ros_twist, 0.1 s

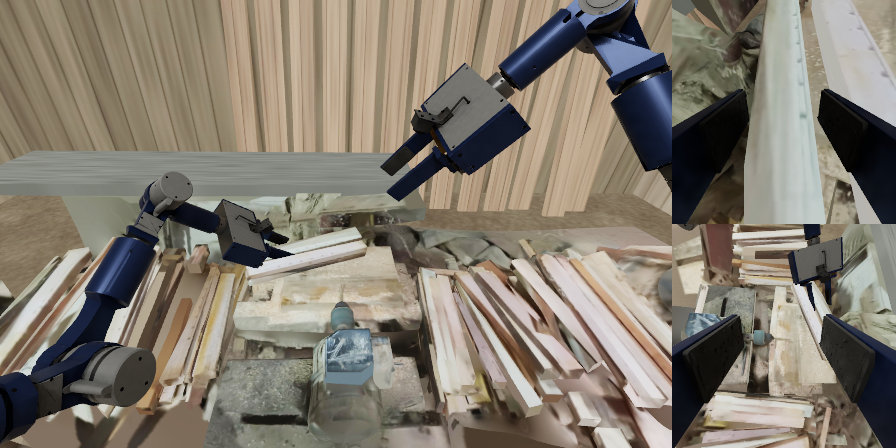R 565 -93 294, 12 65 -75, 98 3 18, 58. L 740 120 28, 40 -67 -63, -91 -39 -16, 54. Base. Camera 108 0 494, 85 0 -53, 0 -100 1

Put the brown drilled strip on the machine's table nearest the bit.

right_twist: {linear: {x: 0.000, y: 0.000, z: 0.000}, angular: {x: 0.00, y: 0.00, z: 0.00}}
right_gripper: {position: 0.058}
left_twist: {linear: {x: 0.000, y: 0.000, z: 0.000}, angular: {x: 0.00, y: 0.00, z: 0.00}}
left_gripper: {position: 0.058}
cmd_vel: {linear: {x: 0.000, y: 0.000}, angular: {z: 0.00}}
